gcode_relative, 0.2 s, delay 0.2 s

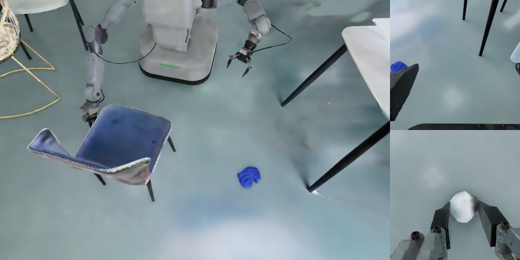R 563 -431 16, 33 -14 -93, -36 -93 1, 31. L 304 451 530, 76 -32 -57, -39 -92 0, 101. Camera 1358 371 1610, -51 -5 -86, -19 98 6

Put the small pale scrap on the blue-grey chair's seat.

T1 G91 G1 X8.6 Y5.9 Z52.2 A0.6 B-0.9 C-0.4 S0.0
